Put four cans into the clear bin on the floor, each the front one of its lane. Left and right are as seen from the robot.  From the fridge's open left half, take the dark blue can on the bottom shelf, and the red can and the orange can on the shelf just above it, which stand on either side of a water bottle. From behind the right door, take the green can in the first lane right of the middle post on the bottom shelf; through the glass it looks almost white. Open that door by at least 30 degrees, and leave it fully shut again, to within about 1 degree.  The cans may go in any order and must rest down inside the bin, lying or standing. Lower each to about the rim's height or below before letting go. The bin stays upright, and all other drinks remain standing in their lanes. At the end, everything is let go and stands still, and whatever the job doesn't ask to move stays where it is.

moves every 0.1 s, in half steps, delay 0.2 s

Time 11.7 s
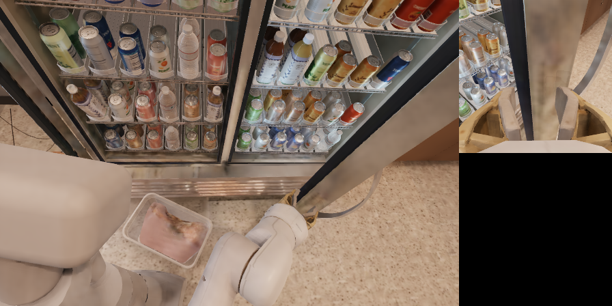C558 R562636304568546557436498577044e452621196

R442516543493512509500
R444518543493514507500
R444516543493512507500
R464510530495504505500
R470506527497504505500
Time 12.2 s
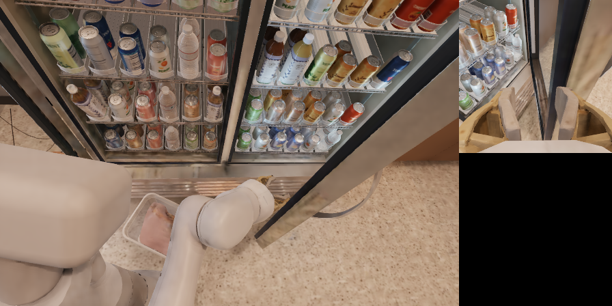C558 R548641314571555545447499585044e454620200

R471508521497508505500
R466508527497506505500
R473508522496504503500
R479506519498504502500
R482504515
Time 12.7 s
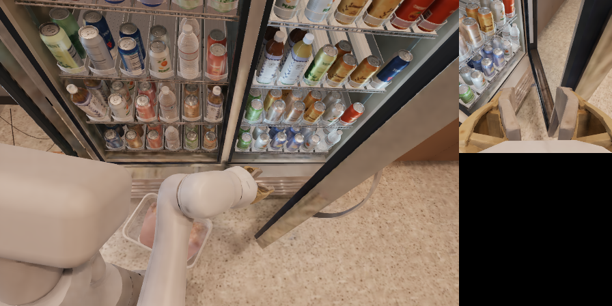C558 R542644319571559539452500588044e458619204

R486502512498502502500
R489502508
R493502507e495498509
R491494507
R491488505
